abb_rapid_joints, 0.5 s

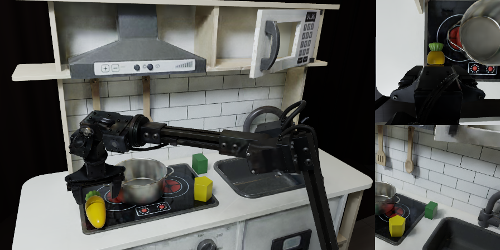R joints 45 22 -18 -17 76 50, 325 266 69, 32 -2 -95, -4 -100 1, 53. Camera -183 337 398, 84 -41 -36, -43 -90 3
MoveAbsJ [45.5,21.7,-18.4,-16.5,75.6,49.9], vmax, fine, tool0;
g_MoveTo 53.0;

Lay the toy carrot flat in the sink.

MoveAbsJ [44.8,23.3,-16.9,-16.8,71.9,50.2], vmax, fine, tool0;
